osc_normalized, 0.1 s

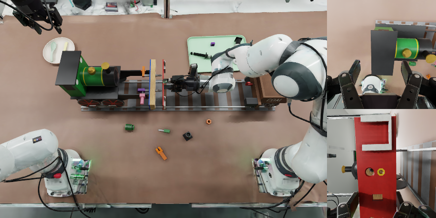R 382 25 142, 1 100 -1, 2 -1 -100, 64. L 445 457 457, -1 1 -100, 3 -100 -1, 70. Camera -92 21 1039, 35 1 -94, 0 -100 -1

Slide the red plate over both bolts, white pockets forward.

[-0.001, 0.019, 0.002, 0.009, 0.006, -0.002, 0.45, 0.000, 0.000, 0.000, 0.000, 0.000, 0.000, -0.63]
